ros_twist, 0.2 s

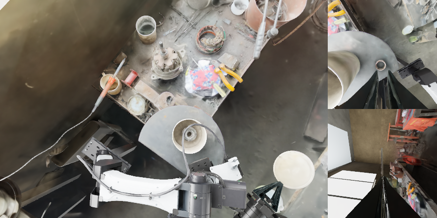R 309 -270 315, 99 -13 8, 7 -10 -99, 3. L 222 -85 283, 23 -18 -96, -51 -86 3, 22. Camera 240 96 982, 8 6 -99, 59 -81 0

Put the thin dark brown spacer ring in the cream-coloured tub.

right_twist: {linear: {x: 0.000, y: 0.000, z: 0.000}, angular: {x: 0.00, y: 0.00, z: 0.00}}
right_gripper: {position: 0.000}
left_twist: {linear: {x: -0.001, y: 0.002, z: -0.032}, angular: {x: 0.07, y: 0.05, z: 0.01}}
left_gripper: {position: 0.022}
